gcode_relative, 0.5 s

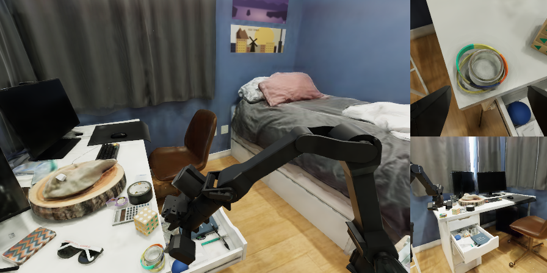R 411 -285 82, 60 -28 -75, -43 -90 0, 63. Camera 474 79 537, -40 -83 -39, -90 44 -2

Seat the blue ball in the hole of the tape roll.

G91 G1 X-50.1 Y-41.1 Z-72.8 A14.5 B6.9 C-3.0 S68.1
